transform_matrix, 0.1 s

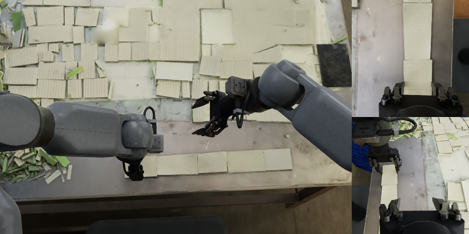R 459 -131 142, 3 57 -82, 100 -5 0, 71. L 372 26 13, 0 -1 -100, -100 0 0, 58. Camera 99 -66 1251, 32 -1 -95, -5 -100 0
right matrix: 0.042 0.999 0.025 0.459 0.820 -0.049 0.571 -0.131 0.571 -0.003 -0.821 0.142; gripper: 0.071
left matrix: 0.005 -1.000 -0.003 0.372 -1.000 -0.005 -0.005 0.026 0.005 0.003 -1.000 0.013; gripper: 0.058

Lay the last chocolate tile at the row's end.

right matrix: 0.041 0.999 0.025 0.459 0.821 -0.048 0.569 -0.131 0.569 -0.003 -0.822 0.142; gripper: 0.072
left matrix: 0.005 -1.000 -0.002 0.374 -1.000 -0.005 -0.006 0.025 0.006 0.002 -1.000 0.013; gripper: 0.072
